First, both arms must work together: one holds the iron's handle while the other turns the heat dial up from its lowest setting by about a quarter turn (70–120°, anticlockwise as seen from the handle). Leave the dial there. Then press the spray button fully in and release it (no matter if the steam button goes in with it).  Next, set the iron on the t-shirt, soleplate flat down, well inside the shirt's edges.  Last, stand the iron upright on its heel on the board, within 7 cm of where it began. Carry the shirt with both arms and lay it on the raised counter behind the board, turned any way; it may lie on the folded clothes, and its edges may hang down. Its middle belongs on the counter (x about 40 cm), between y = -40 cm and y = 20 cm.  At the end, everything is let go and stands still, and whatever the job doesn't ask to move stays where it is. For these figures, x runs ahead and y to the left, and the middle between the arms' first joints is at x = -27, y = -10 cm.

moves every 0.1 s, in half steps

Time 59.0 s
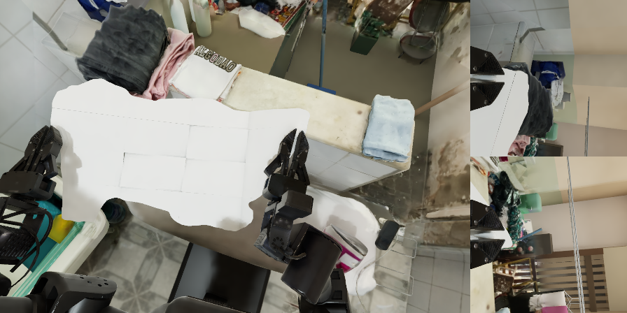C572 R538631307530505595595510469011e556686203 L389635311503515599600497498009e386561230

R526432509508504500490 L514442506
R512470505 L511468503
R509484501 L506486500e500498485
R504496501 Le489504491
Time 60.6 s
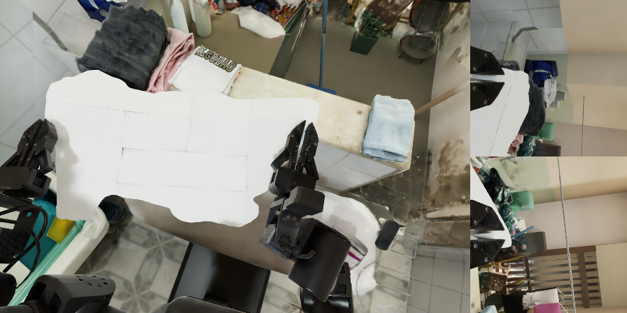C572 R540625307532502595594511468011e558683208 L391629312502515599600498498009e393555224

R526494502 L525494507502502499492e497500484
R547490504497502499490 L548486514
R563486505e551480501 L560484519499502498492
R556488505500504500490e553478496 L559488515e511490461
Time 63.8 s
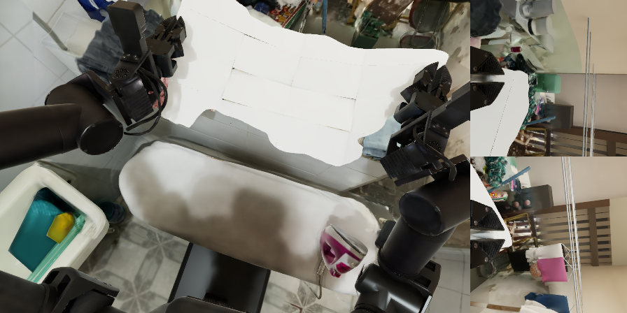C572 R612614337552514584584508447011e584655219 L467616374523526594597498477009e400565255

R520508538494504502490 L531514564494506502492e525524545
R519508534494504502490 L524512557496504501492e521526541
R515528529494504502490 L520532550496504501492
R513550529494504502490 L518554545492504502492
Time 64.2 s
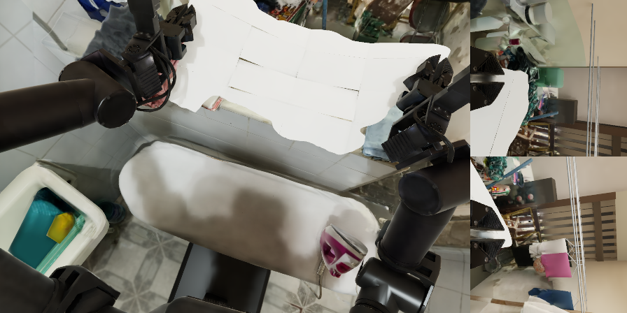C572 R617617343554517582582508444011e583652222 L473620385527529592596498473009e406569263

R506542519494500500490 L510546526494502502492
R502554508492500500490 L504550511495500504492
R506568505492500502490 L502562508495500504492
R504580505490500503490 L502568506494500502492
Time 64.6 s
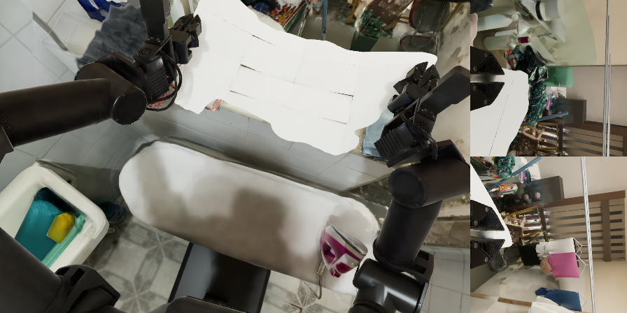C572 R617627345554521581582506443011e582654222 L474630388526533591596498473009e409573268

R505576503490500503490 L497568505492500502492e497532524
R505568503492500502490 L494562506493500504492e495530523
R506564500492500502490 L491556505492498502492
R504542499 L494536502
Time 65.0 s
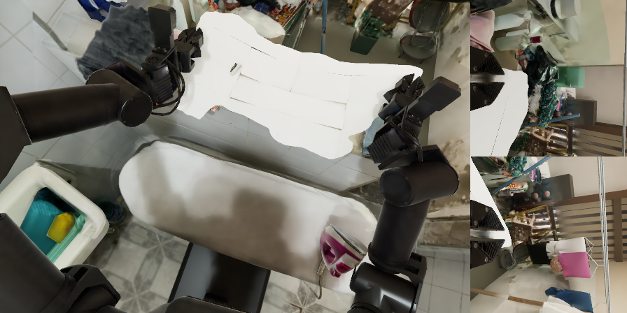C572 R618639346554526580582505443011e582657220 L474641388526538589596499473009e409578271

R506534498494500500490 L494528502
R506532498 L492528502496500501492
R506536498494500502490 L492530502
R506532498 L492526500496500501492
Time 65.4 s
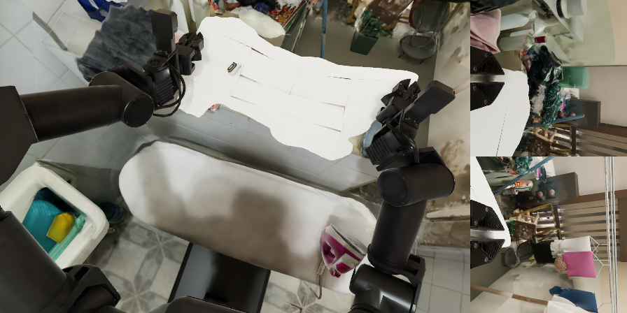C572 R619643346554528580582504443011e582658219 L473645389526539588596499473009e410580272

R504524499 L492524500
R504522499 L492520500496500501492
R504522499496500501490 L492518500
R504522499 L492518500
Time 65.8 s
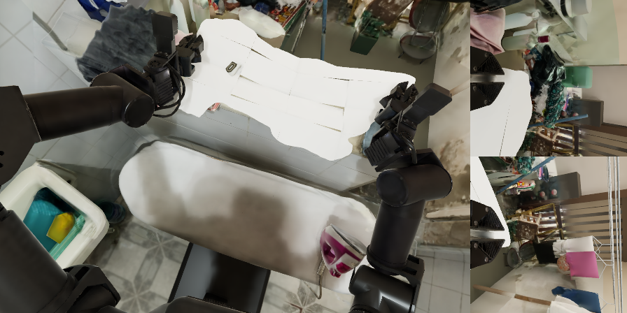C572 R619646346553529579582504443011e582659218 L473648389526541588596498472009e410580273

R504520499496500501490 L492520500497500503492
R503520497 L490518501
R501516497 L492512500
R502510499 L494510500
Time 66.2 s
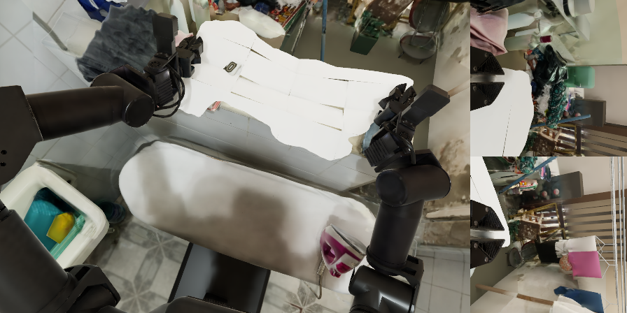C572 R620648345553530579582504443011e582659218 L473649389526542587596499472009e410581273

R502506499 L494508500
R502506499 L494508500
R502504499 L494506502
R502504499 L496504501
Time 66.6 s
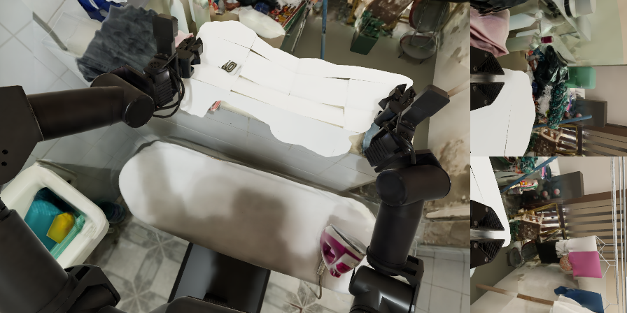C572 R620648345553530579582504443011e582659218 L472650389526542587596499472009e410581274

hold
hold
hold
hold
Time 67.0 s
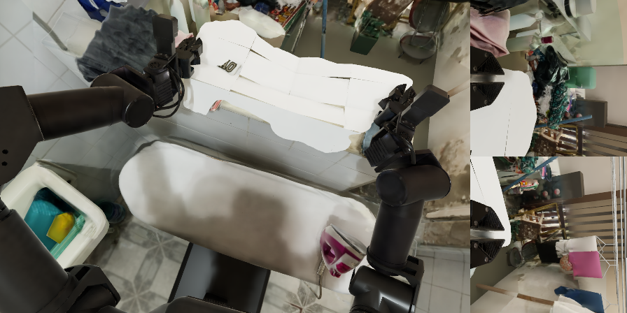C572 R620649345553530579582504443011e582659218 L472650389526542587596499472009e410581274

hold
hold
R500502500498500501529 L500500500500498500531
R500500500498500501529 L500500500500498500531
R496496501500500500524 L504500499499500498525
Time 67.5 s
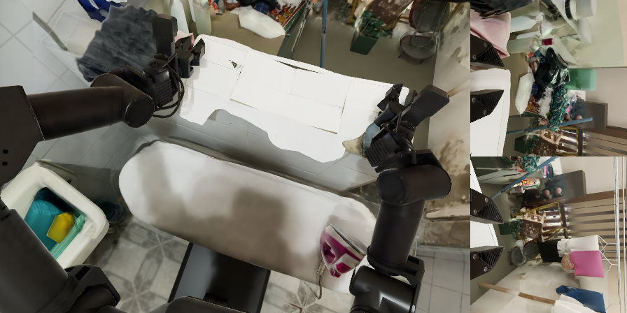C572 R620649345554531578582503443033e582659218 L471650389524542587596500473033e410581274

R496494501502500499509 L506498498499502498509
R496496501 L504498499
hold
R498504501
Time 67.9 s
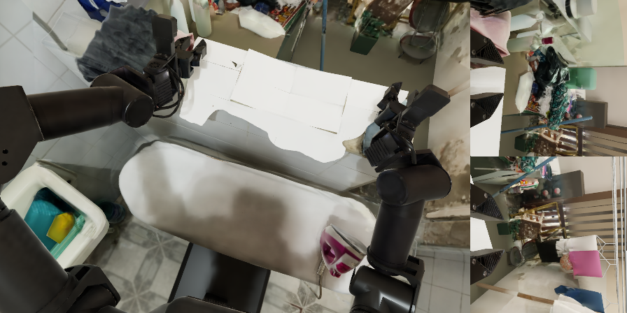C572 R620649345554530579582504443038e582659218 L472650389525542587596499473038e410581273

hold
R493486485500500500506 L495484485500500500506
R488468470500500500506 L491470471500500500506
R482438457500498500513 L484442457500500500513
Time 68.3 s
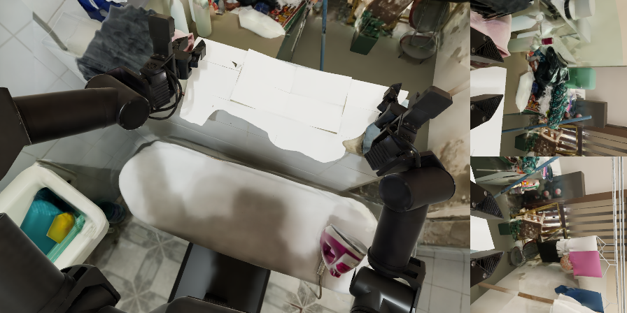C572 R618646343553531579582503443042e582660217 L471648386525542587596499473042e408579271

R477422448498496501510 L479424448500500500510
R472400465496488499513 L485400459504500499513
R467390483496482499509 L489390472504500499509e458468448
R475402493497484499508 L493408483502500499509e469480462
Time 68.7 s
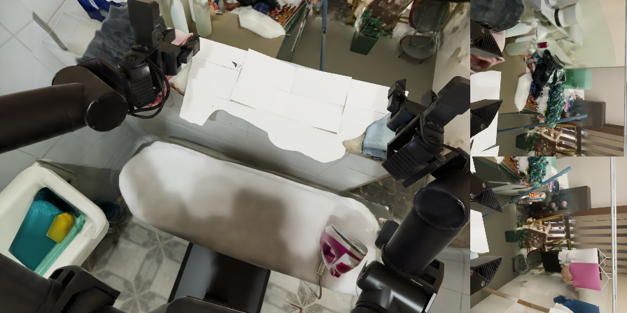C572 R611629335545536582588500452057e585652221 L467630377525543587596500473057e399571261

R484424497497490499505 L497426490503500497506
R493460498 L496462495
R498480501e506486500 L499486498
Re509494495
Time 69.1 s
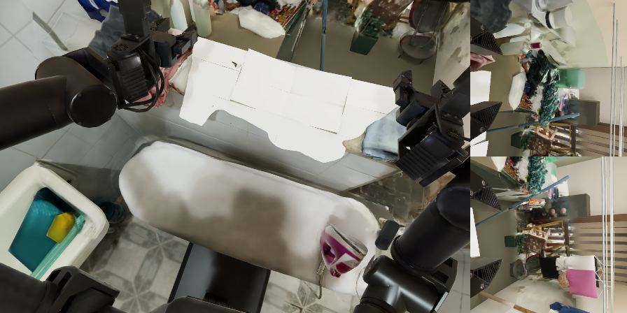C572 R609622335542537583589500455061e585646224 L467622376525542587596499473062e397569258

R504500499
hold
hold
hold
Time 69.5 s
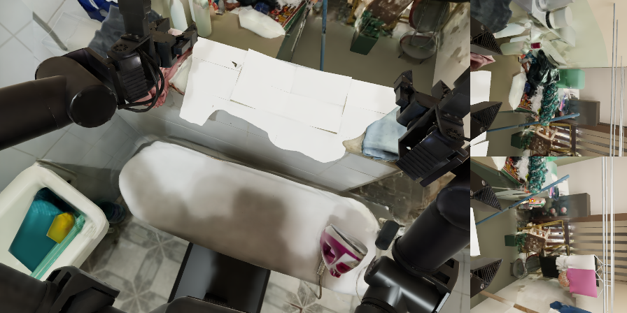C572 R609622335543537583589499454061e586646223 L467623376525542587596499473062e397569258

hold
hold
hold
hold
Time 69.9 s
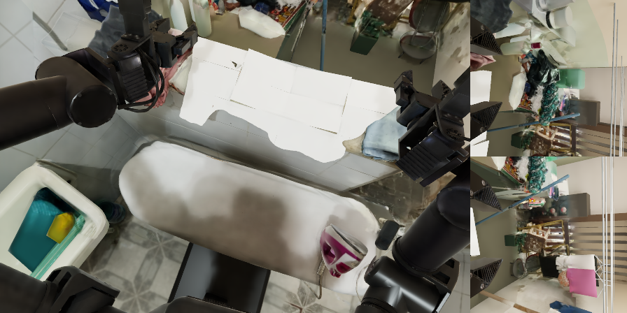C572 R609622335543537583589500454061e586646223 L467623376525542587596499473062e397569258

hold
hold
hold
hold
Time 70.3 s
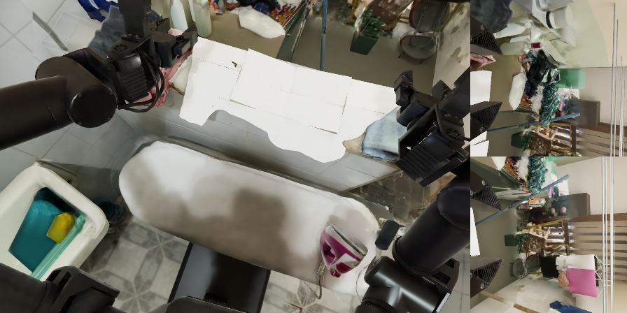C572 R609622335543537583589500454061e586646223 L467623376525542587596499473062e397569258

done
